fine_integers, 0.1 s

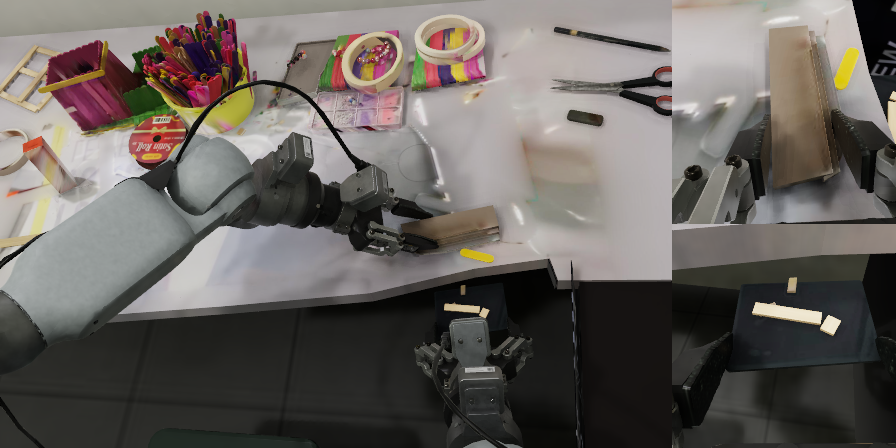R 517 -126 -46, 79 10 -60, 12 -99 0, 91. L 618 -71 16, 15 -72 -68, -97 -22 2, 38. Camera 146 -198 851, 48 25 -84, 12 -97 -22
51749,-12555,-4572,-27597,-1721,-13772,9059,61834,-7066,1553,19496,-15396,8380,3815

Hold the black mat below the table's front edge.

51777,-12570,-4567,-27611,-1730,-13785,7998,60963,-7094,1385,19397,-15611,8246,2407
